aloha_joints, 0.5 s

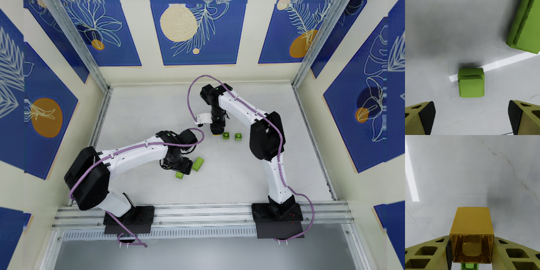R joints 33 128 115 -76 0 -58, 370 -74 85, 0 -1 -100, 100 1 0, 30. L joints -49 90 60 -57 -1 -30, 181 103 70, 3 -1 -100, -32 -95 0, 63. Camera -113 -5 851, 51 0 -86, -2 -100 -1
[-0.848, 1.577, 1.039, -0.999, -0.013, -0.521, 0.68, 0.574, 2.241, 2.003, -1.333, 0.006, -1.019, 0.32]

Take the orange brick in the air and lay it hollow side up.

[-0.858, 1.591, 1.037, -1.020, -0.003, -0.531, 0.68, 0.575, 2.254, 2.002, -1.325, 0.000, -0.991, 0.26]
